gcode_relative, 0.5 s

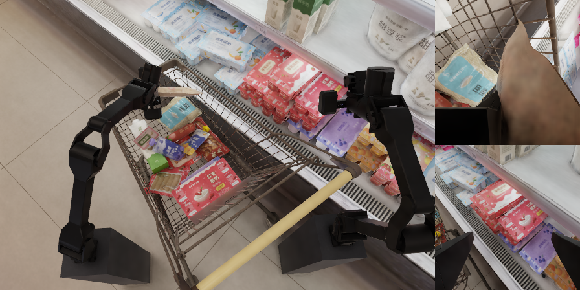R 355 -393 457, 75 3 -66, 3 -100 0, 86. L 563 203 226, 63 3 -77, 77 3 64, 14. Camera -151 3 1206, 44 -3 -90, -6 -100 0

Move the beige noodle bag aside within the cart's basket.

T2 G91 G1 X-4.4 Y-1.8 Z-23.9 A0.0 B0.0 C0.0 S0.0
